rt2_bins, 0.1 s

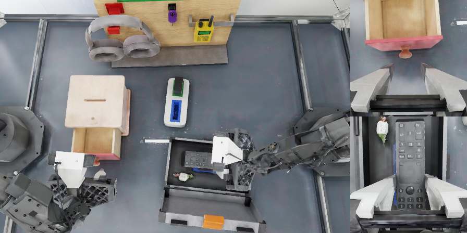R -62 -131 52, 6 48 -88, 100 -9 2, 41. L -100 197 92, 57 -2 -82, -6 -100 -2, 42. Camera -163 -9 792, 30 -1 -96, 0 -100 1

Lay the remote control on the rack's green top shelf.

0 129 128 133 128 129 126 148 129 126 129 128 129 125 82
